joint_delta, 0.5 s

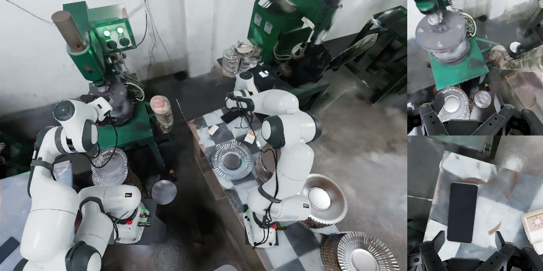R joints -9 27 20 -109 -13 137 64, 634 -240 94, 5 0 -100, -72 -69 -4, 90. L joints 3 -63 7 -159 4 124 7, 350 411 382, 46 1 -89, -1 -100 -2, 90. Camera -193 -41 1245, 49 1 -87, 3 -100 1

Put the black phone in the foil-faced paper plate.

R533580481606494451546500
